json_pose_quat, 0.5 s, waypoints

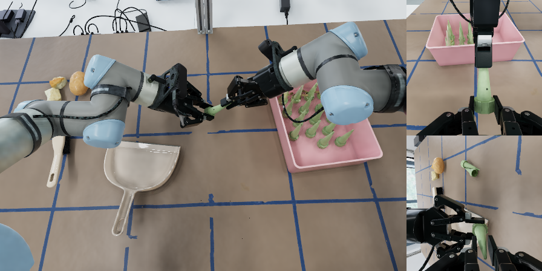R 543 -58 197, -1 75 -66, 1 -66 -75, 20. L 541 -7 155, 0 -77 -64, -100 -1 0, 31. Camera 177 -14 797, 42 3 -91, -2 -100 -5
{"right": {"position": [0.543, -0.058, 0.197], "rotation": [0.413, -0.911, -0.004, 0.002], "gripper": 0.020}, "left": {"position": [0.541, -0.007, 0.155], "rotation": [0.299, 0.643, -0.638, 0.300], "gripper": 0.031}}

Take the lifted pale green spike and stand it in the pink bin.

{"right": {"rotation": [0.416, -0.909, -0.004, 0.000], "gripper": 0.000}, "left": {"position": [0.542, -0.008, 0.156], "rotation": [0.300, 0.643, -0.637, 0.301], "gripper": 0.048}}
